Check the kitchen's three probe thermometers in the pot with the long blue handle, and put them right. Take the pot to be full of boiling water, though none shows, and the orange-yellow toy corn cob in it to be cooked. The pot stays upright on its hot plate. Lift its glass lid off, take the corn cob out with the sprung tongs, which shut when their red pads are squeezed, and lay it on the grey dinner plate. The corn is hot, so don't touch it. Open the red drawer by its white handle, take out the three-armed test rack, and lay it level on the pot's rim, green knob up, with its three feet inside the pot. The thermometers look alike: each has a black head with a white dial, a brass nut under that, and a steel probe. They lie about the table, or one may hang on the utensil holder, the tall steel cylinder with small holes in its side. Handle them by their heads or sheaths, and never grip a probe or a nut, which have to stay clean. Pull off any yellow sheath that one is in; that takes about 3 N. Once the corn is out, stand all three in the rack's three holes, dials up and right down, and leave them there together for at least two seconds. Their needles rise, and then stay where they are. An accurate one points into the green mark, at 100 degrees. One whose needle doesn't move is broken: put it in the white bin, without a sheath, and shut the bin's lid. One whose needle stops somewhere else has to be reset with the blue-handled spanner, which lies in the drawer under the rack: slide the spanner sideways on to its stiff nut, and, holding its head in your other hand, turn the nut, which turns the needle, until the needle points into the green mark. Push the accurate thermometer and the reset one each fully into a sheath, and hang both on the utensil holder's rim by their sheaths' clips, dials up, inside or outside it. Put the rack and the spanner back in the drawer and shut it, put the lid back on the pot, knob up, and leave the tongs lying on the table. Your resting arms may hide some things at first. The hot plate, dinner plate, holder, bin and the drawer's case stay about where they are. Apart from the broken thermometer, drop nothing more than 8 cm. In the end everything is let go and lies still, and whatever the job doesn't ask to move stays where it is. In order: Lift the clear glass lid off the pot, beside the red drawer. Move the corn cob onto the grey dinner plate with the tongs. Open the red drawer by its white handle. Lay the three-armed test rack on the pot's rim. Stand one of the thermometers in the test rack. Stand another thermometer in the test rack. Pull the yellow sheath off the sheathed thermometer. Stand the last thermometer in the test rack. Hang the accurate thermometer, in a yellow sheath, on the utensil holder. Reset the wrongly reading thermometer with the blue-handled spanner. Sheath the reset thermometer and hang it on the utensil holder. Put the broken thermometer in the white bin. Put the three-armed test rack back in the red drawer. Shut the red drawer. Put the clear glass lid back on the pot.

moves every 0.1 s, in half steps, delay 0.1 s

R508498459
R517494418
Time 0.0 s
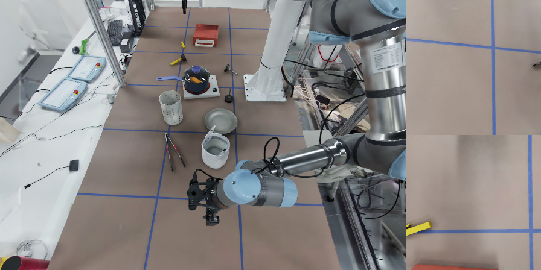C555 R456704702497600497504503600087 L496688308473595514501486599087

R528492365
R536490328
R542488301
R546488287502500498500
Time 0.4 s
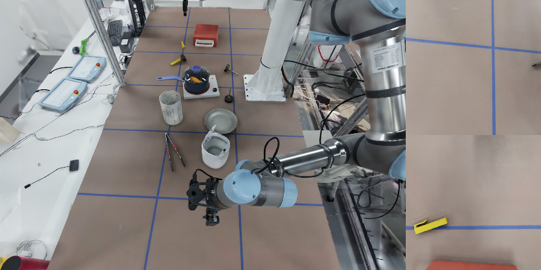C555 R459703685497600497504503600087 L496688308473595514501486599087

R548486281
R547484275
R547484275
R547484275
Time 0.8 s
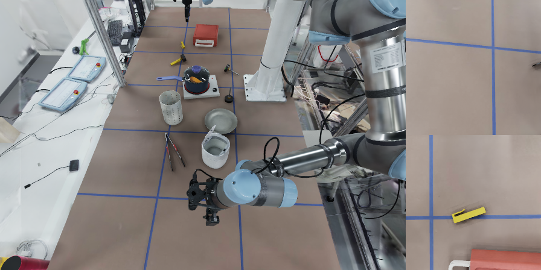C555 R465701659498600498504502600087 L496688308473595514501486599087

R549484274
R549484274500502498500
R549486274
R549486274
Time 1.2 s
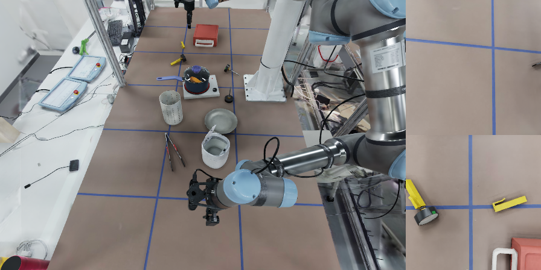C555 R470700632498600498504502600087 L496688308473595514501486599087

R549486274
R549484272502500500500
R549484272
R549484272
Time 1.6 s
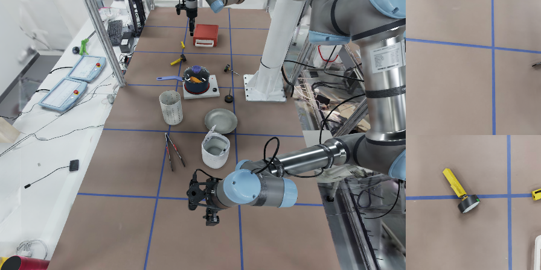C555 R476698605499600499505501600087 L496688308473595514501486599087

R549484274
R549484274502500498500
R547484275
R547484275
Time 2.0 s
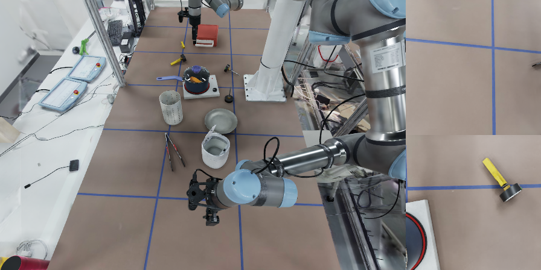C555 R481696578499600499504501600087 L496688308473595514501486599087

R547484275
R549484274
R548490279
R546496283
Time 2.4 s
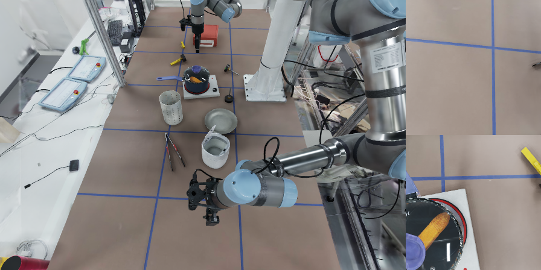C555 R487695551499600500504500600087 L496688308473595514501486599087

R528530329
R512562374
R503560421
R500548456
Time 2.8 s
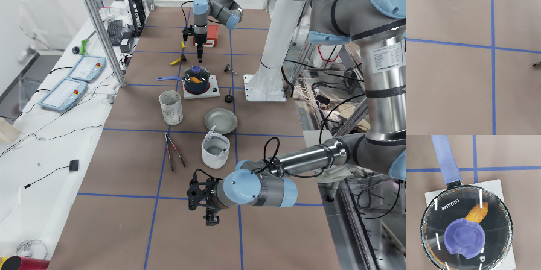C555 R490699532500600500505500600087 L496688308473595514501486599087

R500530476
R501514488
R499506492
R500502496
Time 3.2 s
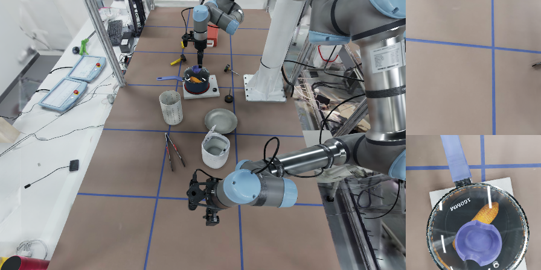C555 R489702529500600500505500600087 L496688308473595514501486599087

hold
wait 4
R476512498
R449526495502500498500
R445542495
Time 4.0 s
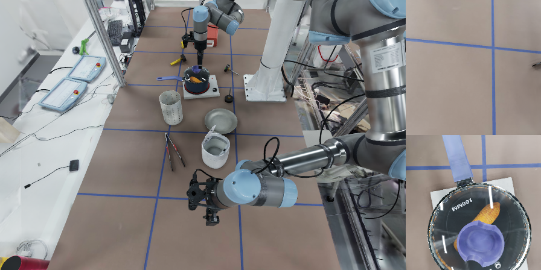C555 R489703529500600500504500600087 L496688308473595514501486599087

R447552497
R464548499
R478540500
R486532501
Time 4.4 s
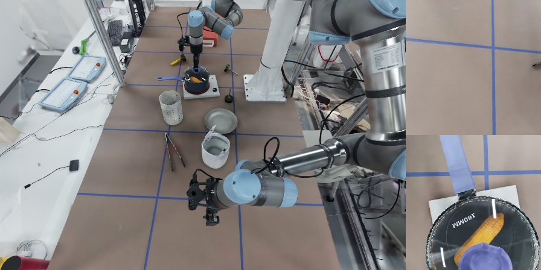C555 R483709528500600500504500600087 L496688308473595514501486599087

R492526503
R496518502
R498514504
R500510504
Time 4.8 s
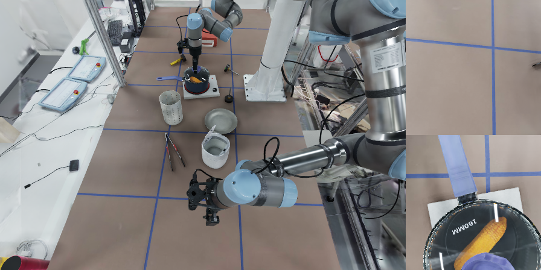C555 R482711528500600500504500600087 L496688308473595514501486599087

R500506504
R500506504500502500460
R500504504500502500460
R500502502500502500460
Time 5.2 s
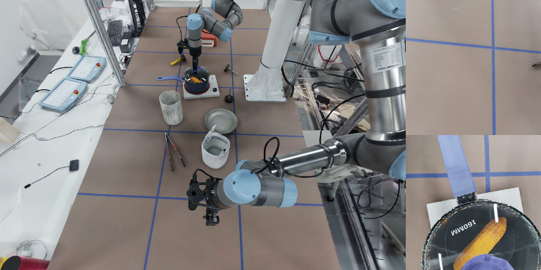C555 R482712528500600500505500600087 L496688308473595514501486599087

hold
R500500500500500500460
R500498498500500500460
R500498500500500500460
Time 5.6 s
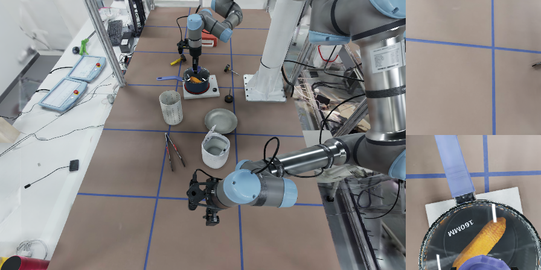C555 R482712528500600500505500600062 L496688308473595514501486599087

R500498500500500500460
R500480500500500500460
R500460500
R514436519
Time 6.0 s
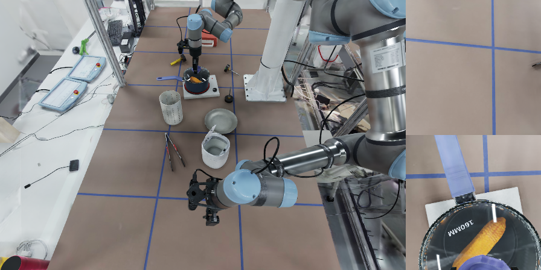C555 R482712529500600501506499600062 L496688308473595514501486599087

R526414538
R554426581
R579448619
R598470650
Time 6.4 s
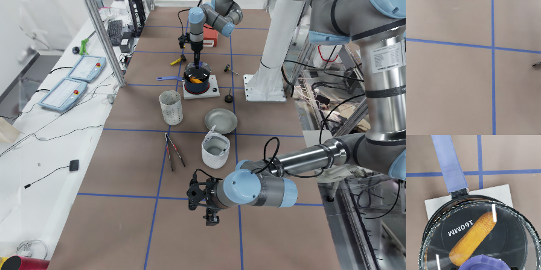C555 R487704534500600500505500600062 L496688308473595514501486599087

R610484669
R619496676
R623502679
R623510679
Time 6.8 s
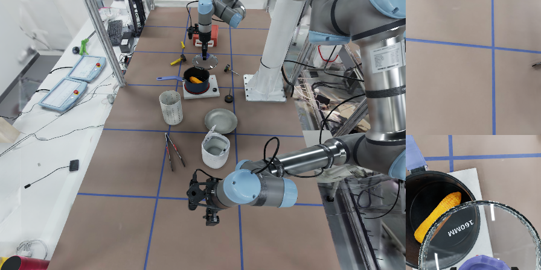C555 R500703555500600500505500600062 L496688308473595514501486599087

R625518679
R623530677
R621538676
R618552672
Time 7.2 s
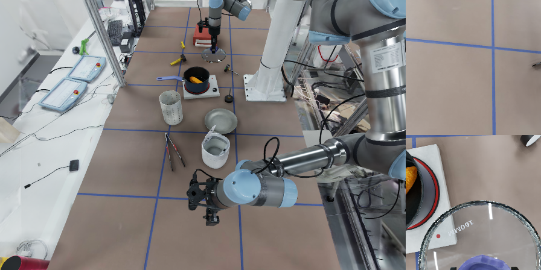C555 R515706577500600501506499600062 L496688308473595514501486599087

R616562670
R616570668
R616576666
R614580664
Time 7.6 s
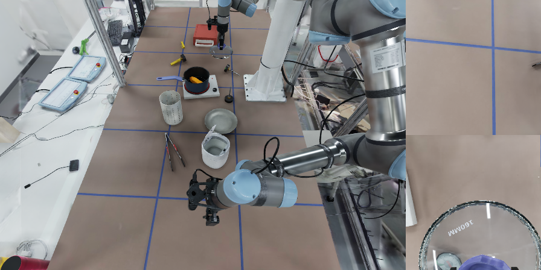C555 R529714597500600501506499600062 L496688308473595514501486599087

R614582664
R607578655
R600572645
R572552606
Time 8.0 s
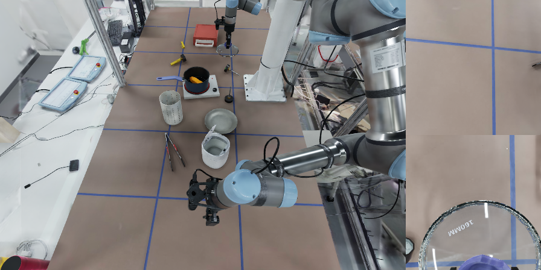C555 R542724616500600500505500600062 L496688308473595514501486599087

R547534572
R526518540
R512508519
R505504508
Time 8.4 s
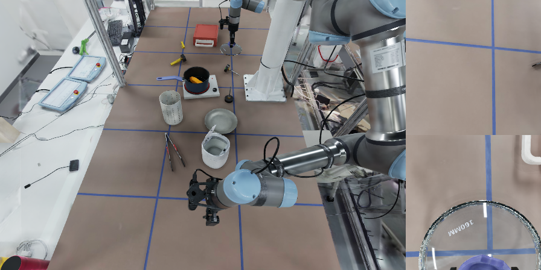C555 R548729625500600500505500600062 L496688308473595514501486599087

hold
hold
hold
R498498496
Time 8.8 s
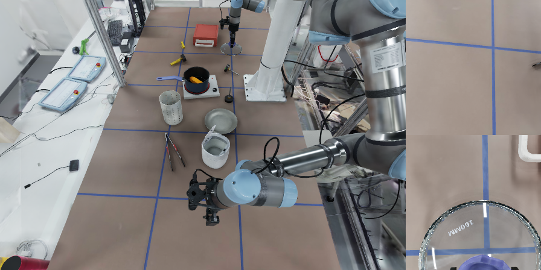C555 R548729626500600500505500600062 L496688308473595514501486599087

R498498496
hold
hold
hold
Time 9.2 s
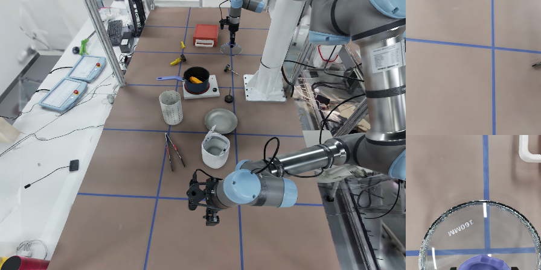C555 R548729625500600500505500600062 L496688308473595514501486599087

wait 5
R502522502
R502544504
R502554504
R502558502
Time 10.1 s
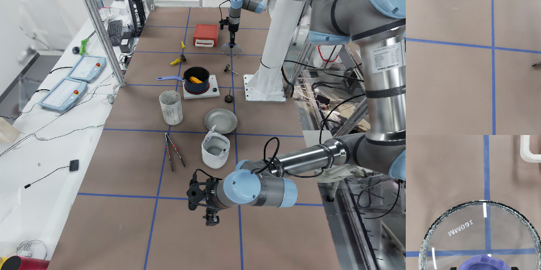C555 R548731625500600500505500600062 L496688308473595514501486599087

R500548502
R500538500
R500530500
R500526500
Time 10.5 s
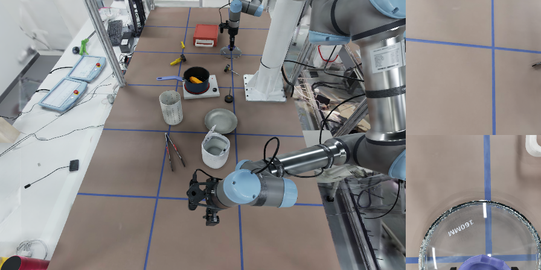C555 R548737626500600500505500600062 L496688308473595514501486599087

R502518500
R502514500
R502508500500500500524
R500506500500500500525
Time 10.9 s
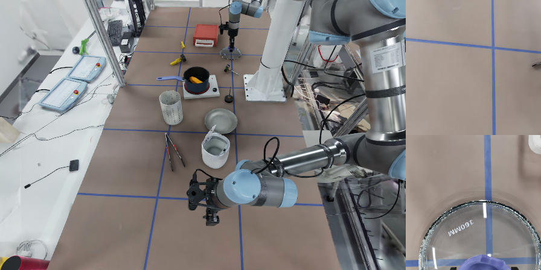C555 R548738626500600500505500600062 L496688308473595514501486599087

R500504500500500500524
R500502500500500500524
R500502500500500500524
R500502500500500500511
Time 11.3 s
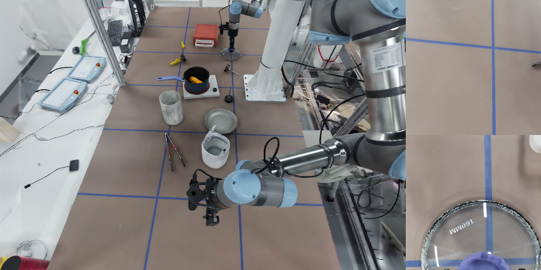C555 R548739626500600500505500600087 L496688308473595514501486599087

hold
hold
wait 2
R500476500 L481514534496480500488
R500454500 L464528570492462503488
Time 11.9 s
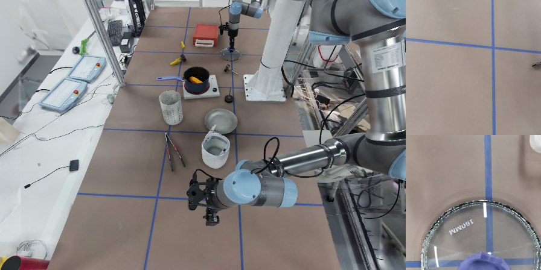C555 R548739626500600500505500600087 L496688308473595513501486599087

R500432500 L442546614486438503488
R500418502 L425558648482420506490
R500434502 L415566671479408508493
R500452502 L409572685479400508500
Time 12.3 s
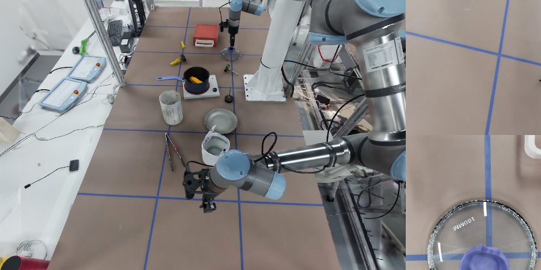C555 R548731625500600500505500600087 L489694321471596500476493597075

R500472504 L404576696477396510500
R500484504 L400578704475392510500
R500492504 L403580706475390510500
L407580706475392510500
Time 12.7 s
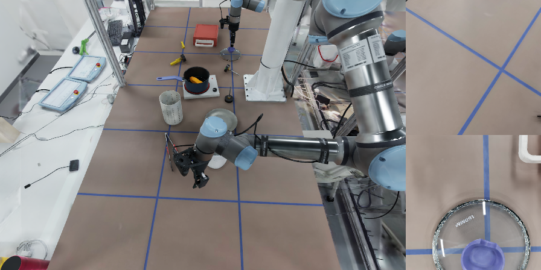C555 R548727625500600500505500600087 L477703343473594478438501578075

L410578701475394510500
R500506500 L412576699475396508500
R500506500 L412574697475396508500
R500506498 L414576695474396506500
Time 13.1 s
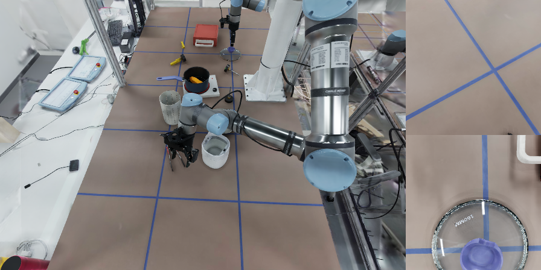C555 R548727626500600500505500600087 L466712367485590459410504543075

R500504498 L414574697474396506500
R500502498 L414574697474396506500
L416574695474396506500
L417576692474398506500
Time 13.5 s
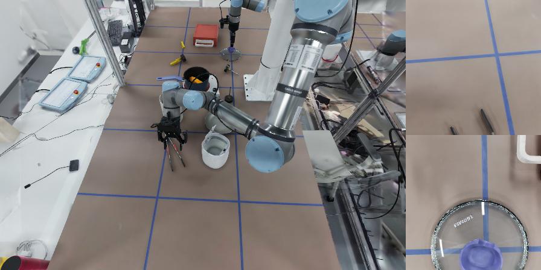C555 R548728626500600500505500600087 L455722389503585447400504501075

L439588644478418504500
L461602598484436503500
L479582556490460501500
L492560527494476501500
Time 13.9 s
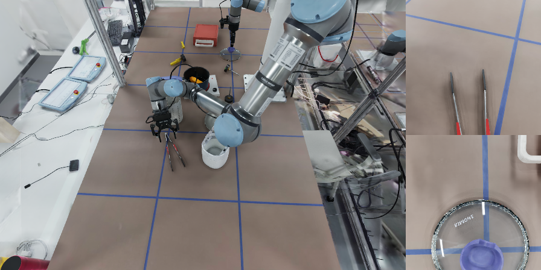C555 R548728626500600500505500600087 L447733405520581444405501468075

L497536514498488500500
L499518506
L500508504
L500504504
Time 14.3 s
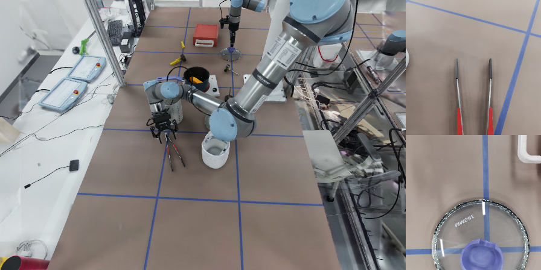C555 R548728626500600500505500600087 L447737407523580444407500463075

hold
hold
hold
hold
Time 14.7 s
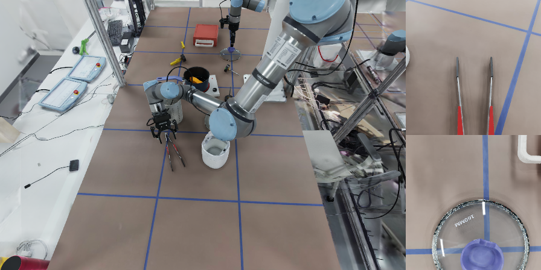C555 R548728626500600500505500600087 L447737407523580445407501463075

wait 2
L509520487
L520540476
L523552468
L527560461
L521550466
L515540470
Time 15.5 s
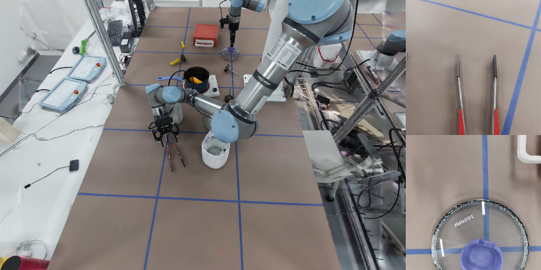C555 R548728626500600500505500600087 L450743404522580445407500463075

L512530477
L508524481
L507518485
L505512489
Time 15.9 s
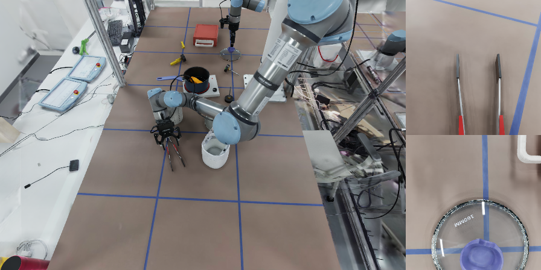C555 R548728626500600500505500600087 L451747402522580445407500463075

L503508492
L501504494
L502502496498498500471
L502502496498498500471
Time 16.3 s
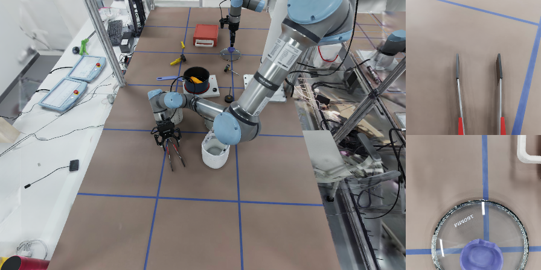C555 R548728626500600500505500600087 L451747401522580445407500463075

L502502496498498500471
hold
L500500500500500500478
L500500502500500500494
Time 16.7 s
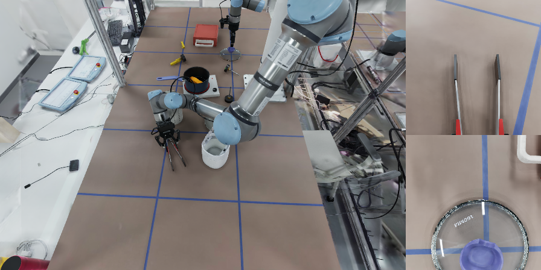C555 R548728626500600500505500600087 L451748400523580444407500462046

L500500502
hold
L500478502
L500456502
L503408506504500502500
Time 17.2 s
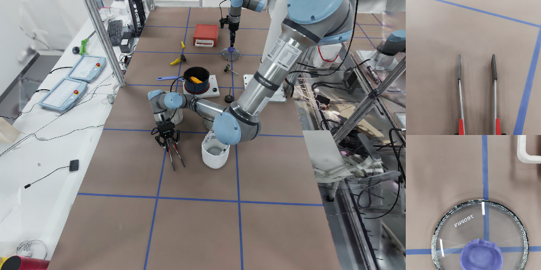C555 R548728626500600500505500600087 L451747401523580444407500462046

L505366508507500505500
L521332526519498514500
L538310545530496523500
L554300561541494532500
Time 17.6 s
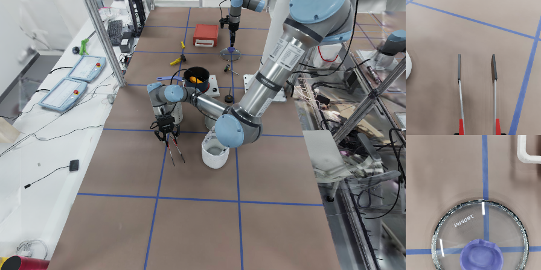C555 R548728626500600500505500600087 L453731403521583448407499462046

L565294572548494538500
L571298592552492541500
L572304610556492543500
L569328640560492543500
